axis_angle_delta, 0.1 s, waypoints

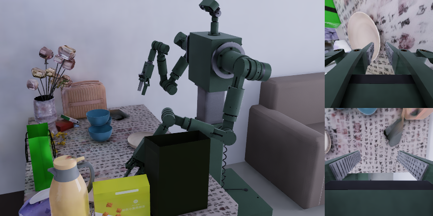R 366 -436 200, 31 0 -95, 2 -100 1, 85. L 654 407 63, 54 -10 -84, -82 14 -55, 29. Base. Camera 920 1723 903, -29 -89 -34, -95 31 0

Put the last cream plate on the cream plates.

right position: 0.0 0.0 0.0
left position: 0.6 -0.1 -1.0; rotation: 0.55 0.32 -0.77 0.1; gripper: 2.5
base: 0.0 0.0 0.0
